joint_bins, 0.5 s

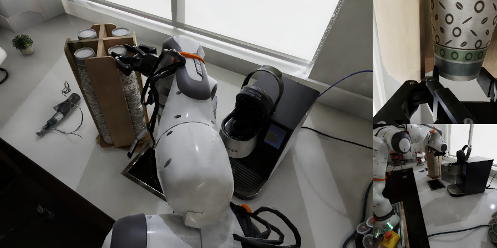R joints -8 27 40 -86 91 130 -115, 676 467 448, 18 98 4, -98 18 1, 55. Camera 139 -6 866, 61 27 -75, 41 -91 0

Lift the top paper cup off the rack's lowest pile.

130 125 127 134 123 129 138 159
